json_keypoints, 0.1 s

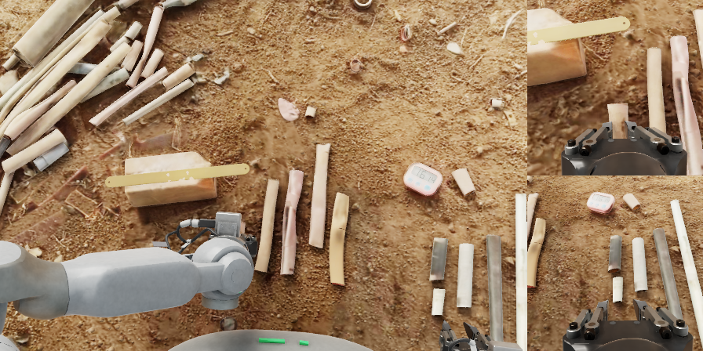R 257 -292 133, 52 0 -86, 0 -100 0, 34. L 399 120 29, 39 1 -92, 4 -100 0, 16. Camera 125 35 1239, 32 3 -95, 11 -99 0
{"right": {"points": [195.5, -291.3, 235.6, 257.4, -264.5, 132.8, 257.3, -318.6, 132.9]}, "left": {"points": [351.6, 118.2, 139.8, 399.4, 101.7, 29.5, 397.9, 137.9, 29.4]}}

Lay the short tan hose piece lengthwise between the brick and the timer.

{"right": {"points": [196.0, -290.4, 235.6, 257.9, -263.5, 132.7, 257.9, -317.3, 132.8]}, "left": {"points": [354.4, 110.0, 125.0, 402.3, 100.2, 14.9, 402.5, 120.2, 15.1]}}
